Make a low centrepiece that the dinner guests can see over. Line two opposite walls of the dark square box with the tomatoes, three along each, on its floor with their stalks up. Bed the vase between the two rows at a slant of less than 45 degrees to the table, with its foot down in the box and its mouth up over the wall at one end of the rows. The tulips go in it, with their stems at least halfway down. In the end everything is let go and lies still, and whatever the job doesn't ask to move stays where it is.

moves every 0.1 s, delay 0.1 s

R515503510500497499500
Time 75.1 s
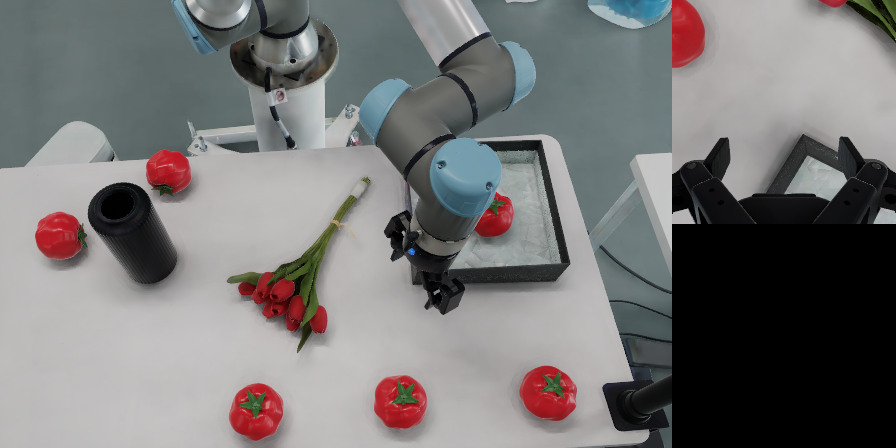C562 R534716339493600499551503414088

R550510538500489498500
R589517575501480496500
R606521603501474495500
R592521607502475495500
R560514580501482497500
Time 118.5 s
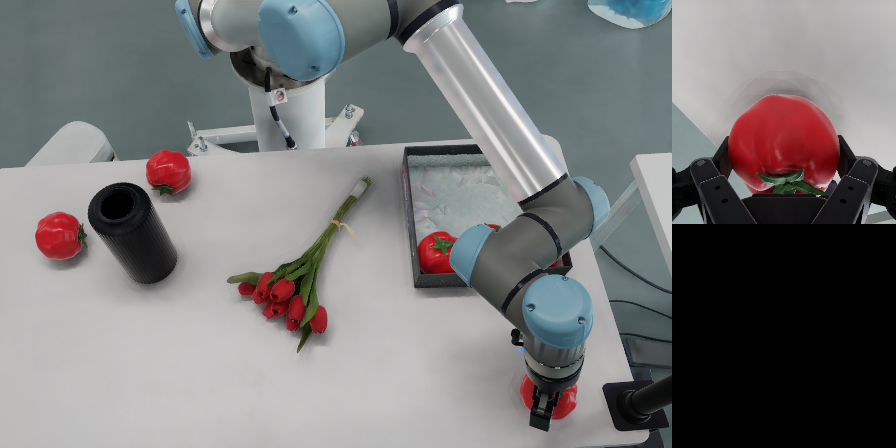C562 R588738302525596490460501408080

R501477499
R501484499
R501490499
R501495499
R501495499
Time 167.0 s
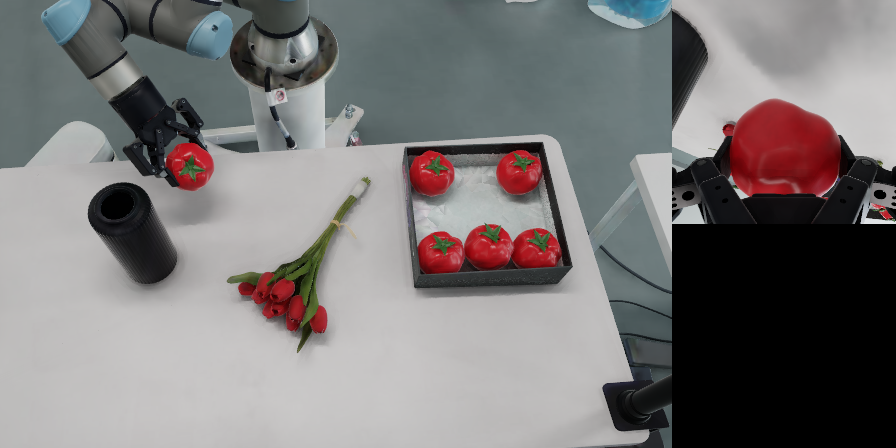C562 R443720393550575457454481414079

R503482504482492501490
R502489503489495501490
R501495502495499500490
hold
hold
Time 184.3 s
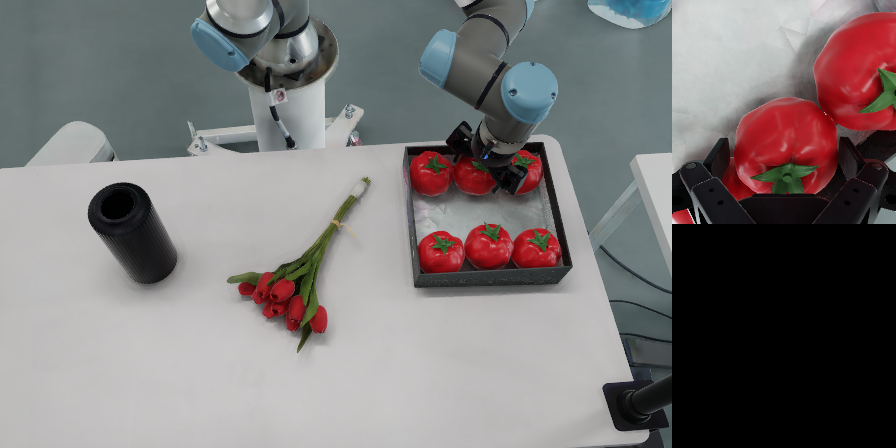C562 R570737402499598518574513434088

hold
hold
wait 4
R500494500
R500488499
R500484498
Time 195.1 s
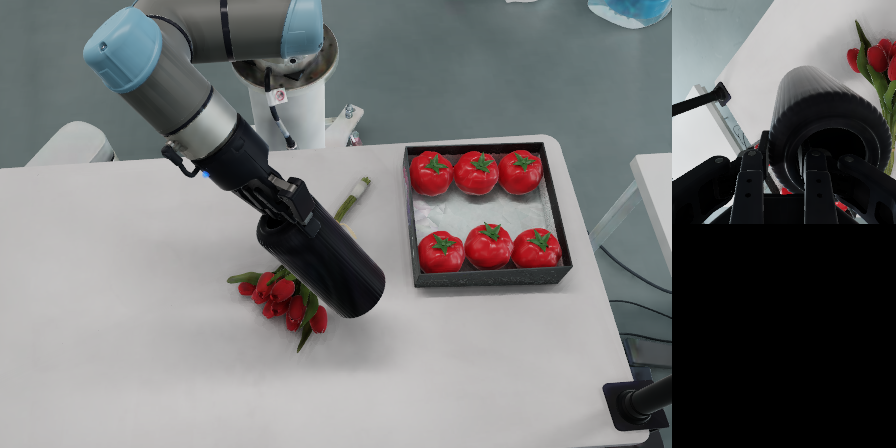C562 R498673340558577476564438454026

R565518525491485483490
R562516533491485483490
R557512540492484483490
R551510546493485484490
R545507550493485485490
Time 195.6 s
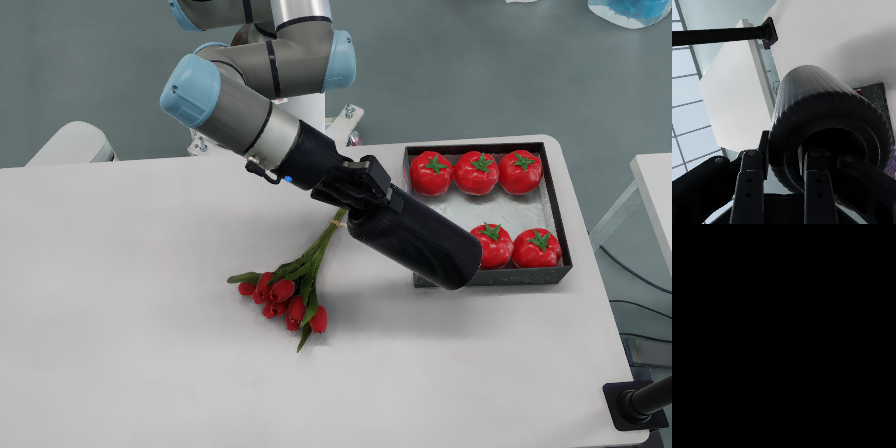C562 R526679354581556483552417479026

R537506552494486486490
R529504550494486487490
R523503547495488489490
R517502540496490491490
R512501531498493494478
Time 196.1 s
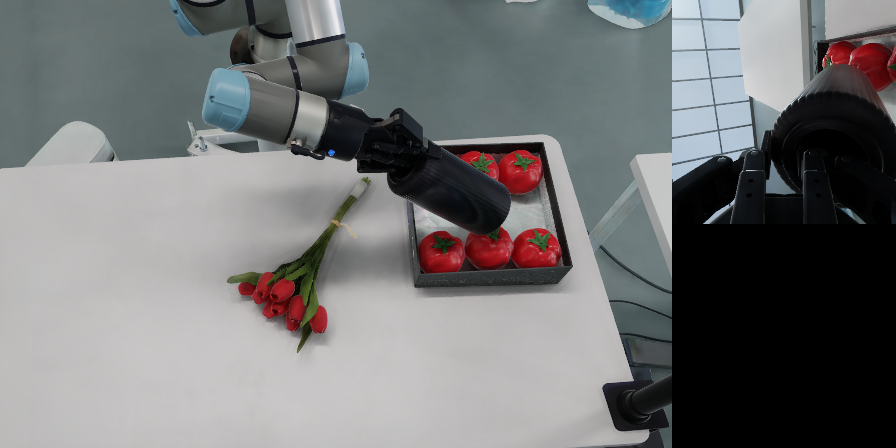C562 R540681376593536497536407497020

R506501519499495496483
R503501508500498499483
R500501502500499500483
hold
hold
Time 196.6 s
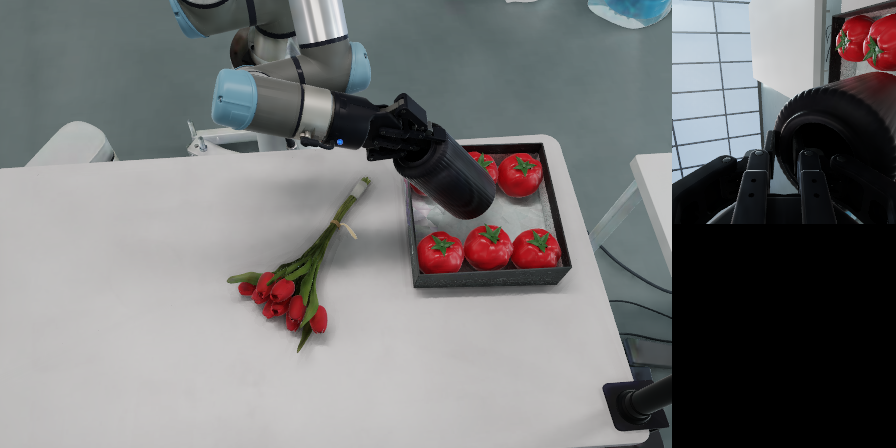C562 R543681382595532502532405500018

hold
hold
R506499500
R512499500
R517500500
R517501500
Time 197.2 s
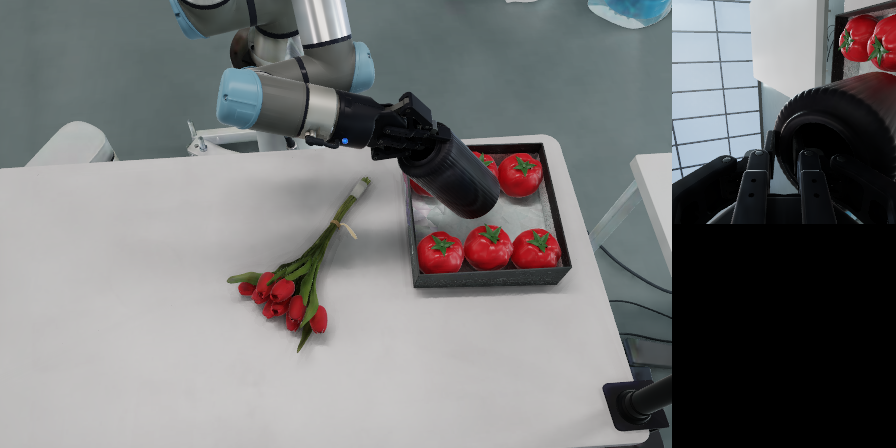C562 R545681382595532502532405500018

R514501500
R514502500
R514503500
R517504500
R517504500
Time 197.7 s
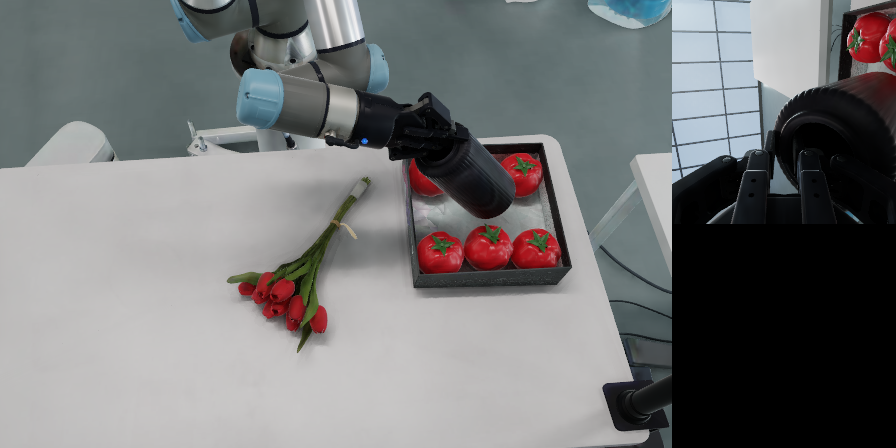C562 R552681382595532502532405500018

R513503500
R512505499
R512508499
R515511500
R511509500
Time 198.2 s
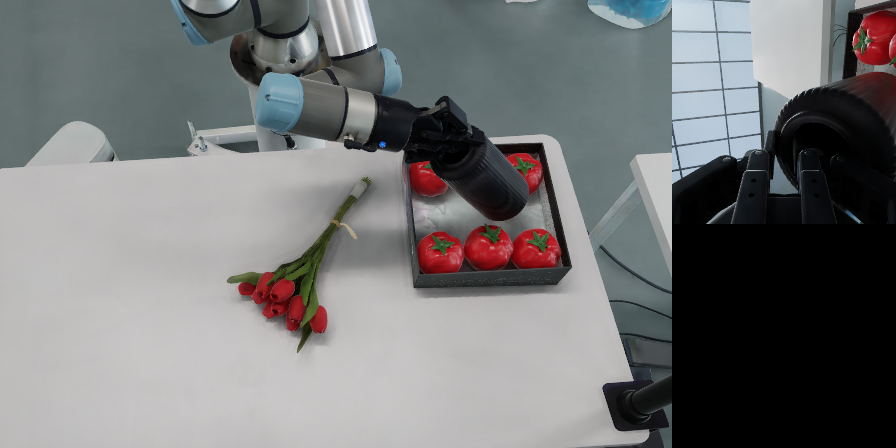C562 R558683382595532502532405500018

R509510500
R508512499
R507512500
R504511500
R501510500
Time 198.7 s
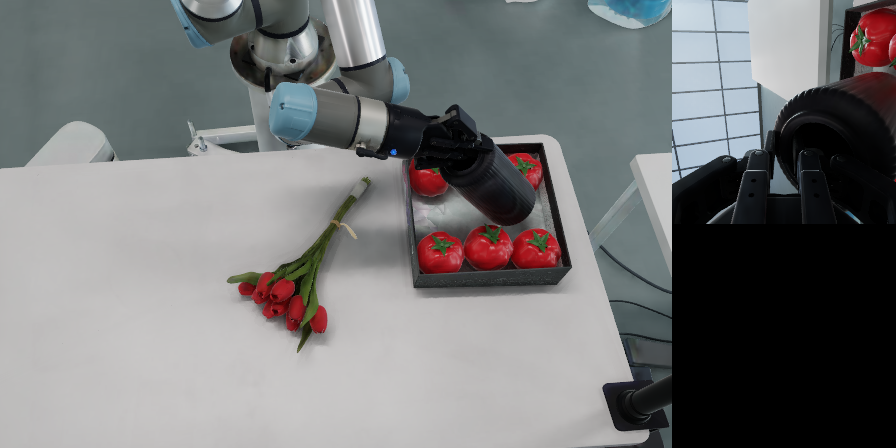C562 R561687382595532502532405500018

R496512500
R492512500
R489510501
R490509500
R490508500
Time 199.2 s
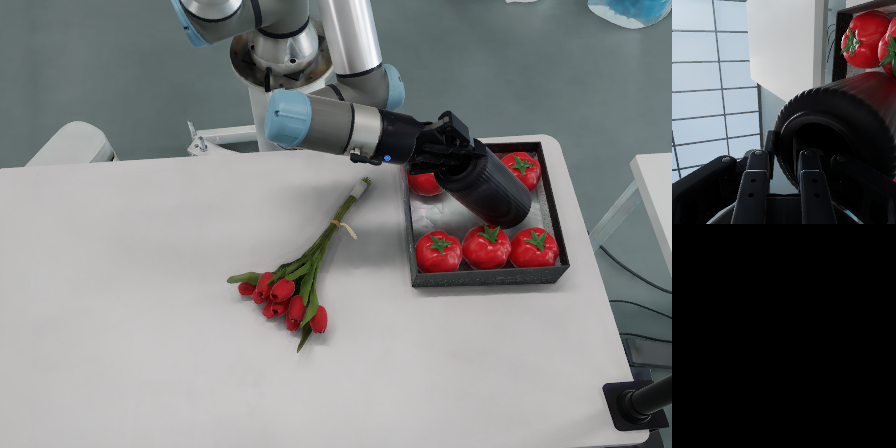C562 R559691382595532502532405501018

R490509500
R492508500
R493507500
R494507500
R493507500
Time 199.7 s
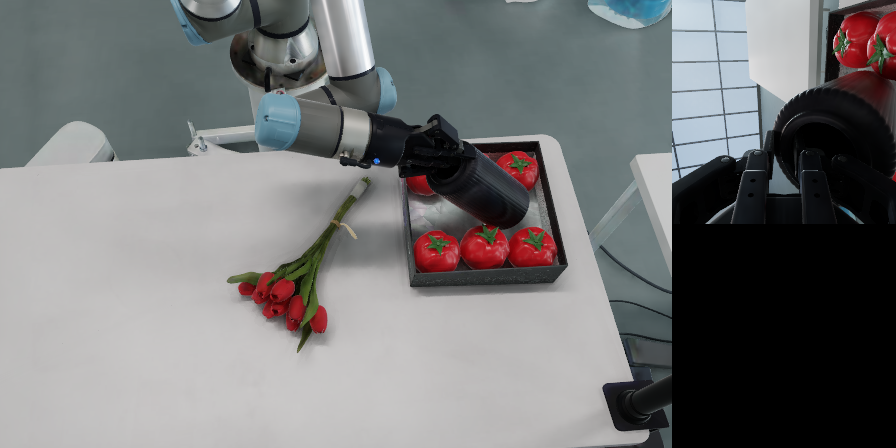C562 R556693382595532502532405501019

R494507500
R494507500
R495507500
R495506500
R495506500
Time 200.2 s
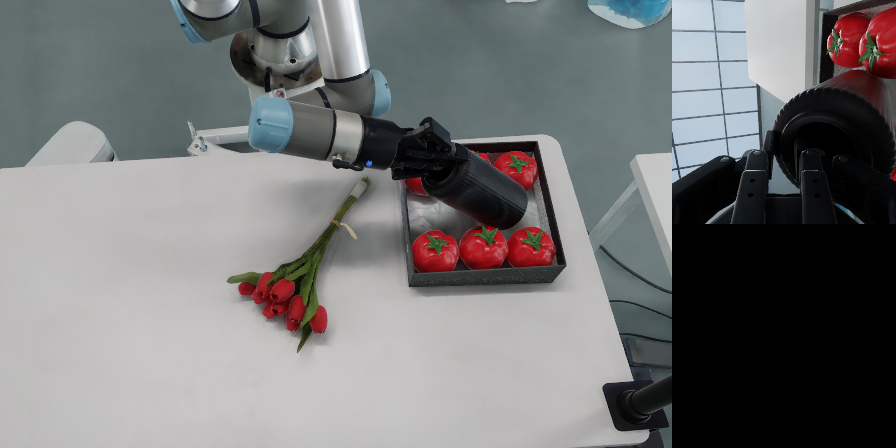C562 R553694382595532502532405501020

R495506500
R496506500
R497505500
R497505500
R497505500
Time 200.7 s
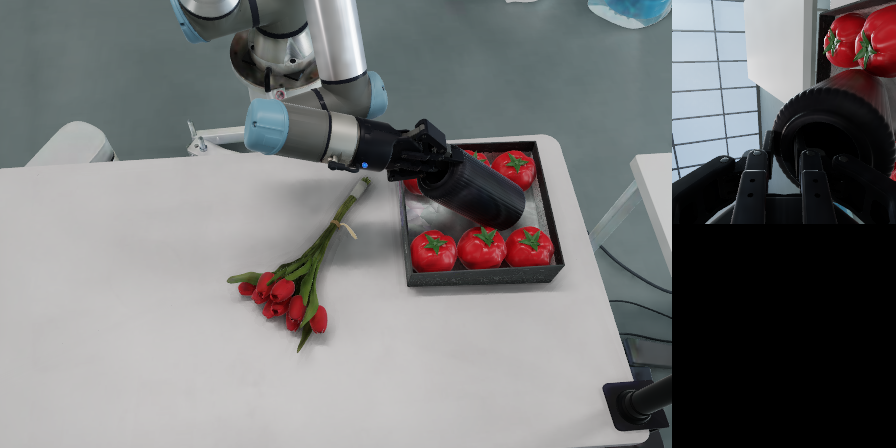C562 R552695382595532502532405501020

R497505500
R497505500
R497505500
R497505500
R497505501
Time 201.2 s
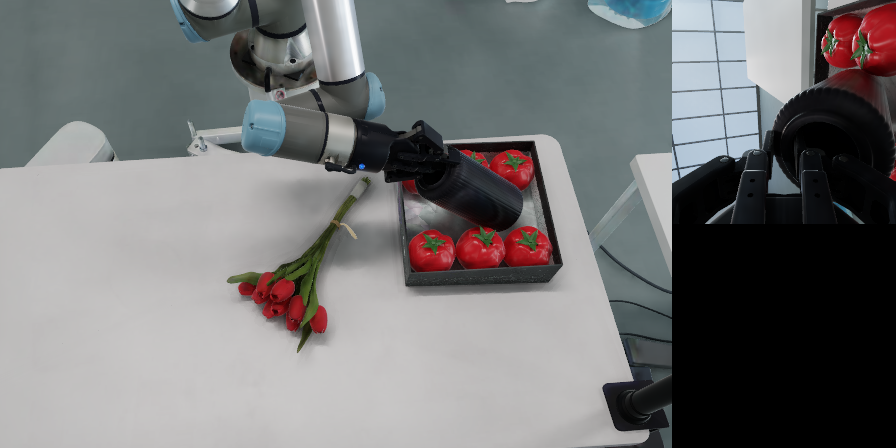C562 R551696382595532502532405501020

R497505501
R497505500
R497505500
R498505500
R499504500
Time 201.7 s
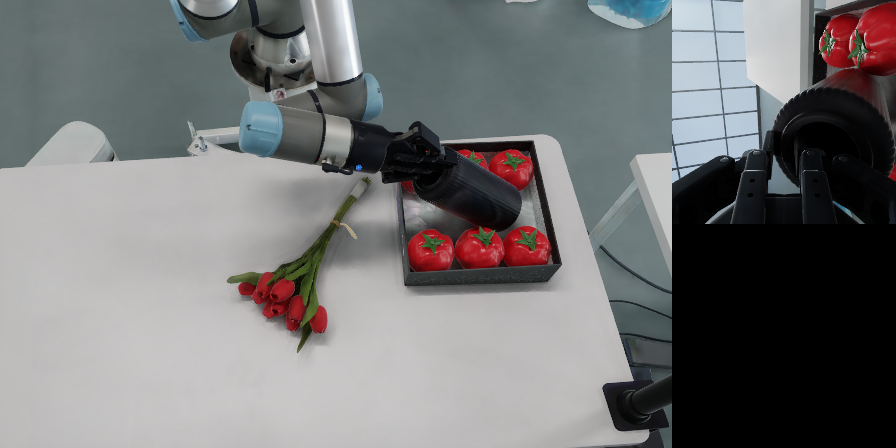C562 R550697382595532502532405501020

R499504500
R499503500
R499503500
R500503500
R500502500
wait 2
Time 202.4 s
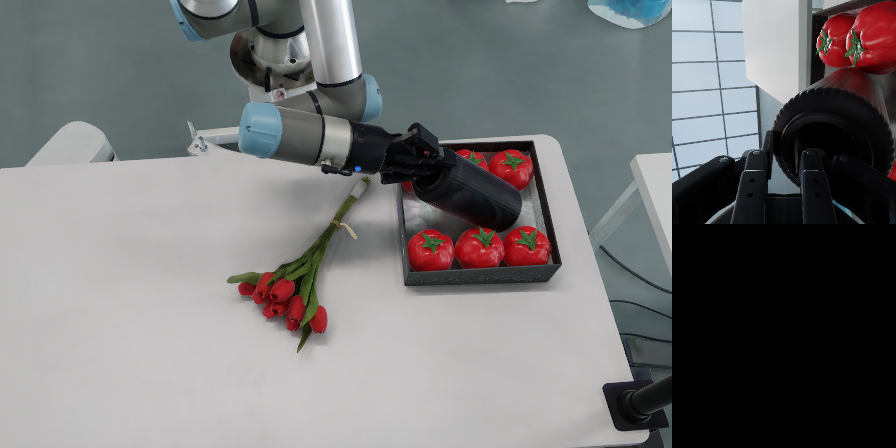C562 R549698382595532502532405500021

hold
R500499500500500499490
R500499500500500498490
R496499500500500496490
R493500500500500494490
R491501499500500493490
R492501499500500493490
